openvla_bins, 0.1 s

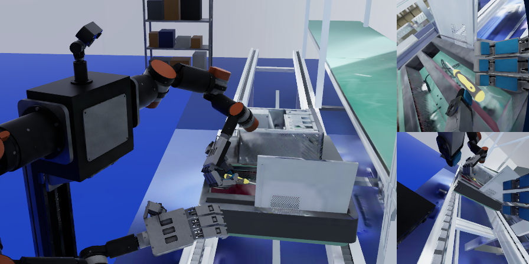R -51 268 1342, 2 31 95, -96 -26 11, 123, tips -101 -39 148, -152 -185 136, -124 -203 134, -94 -219 132. L 133 193 1799, 79 58 20, -25 60 -76, 14, tips -100 70 133, -89 99 125, -60 108 117, -32 119 107. Base. Head 26 43. Camera 935, 0 -94 -34

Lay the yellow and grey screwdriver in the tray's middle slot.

128 128 128 128 128 128 225 128 128 128 128 128 128 128 128 128 128 128 128 128 129 127 128 129 131 24 128 128 128 128 128 128 128 128 128 128 128 128 128 128 128 128 128
